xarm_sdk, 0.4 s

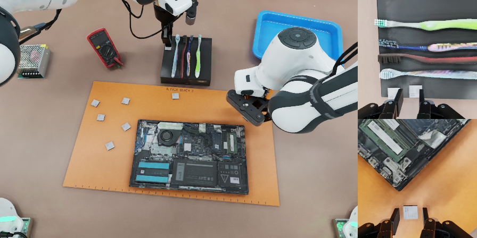R 345 -221 17, 1 0 -100, 73 69 0, 40. L 616 56 73, 1 -2 -100, -100 6 -1, 28. Camera -8 8 709, 43 1 -90, 2 -100 0
right.set_servo_cartesian([344.6, -220.8, 17.2, 179.7, 0.2, 133.4])
right.set_gripper_position(388)
left.set_servo_cartesian([616.4, 55.9, 73.4, -179.2, -0.9, -93.4])
left.set_gripper_position(272)

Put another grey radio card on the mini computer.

right.set_servo_cartesian([344.5, -220.8, 17.3, 179.7, 0.2, 133.5])
right.set_gripper_position(382)
left.set_servo_cartesian([543.7, 133.3, 87.3, -180.5, 0.1, -99.1])
left.set_gripper_position(386)
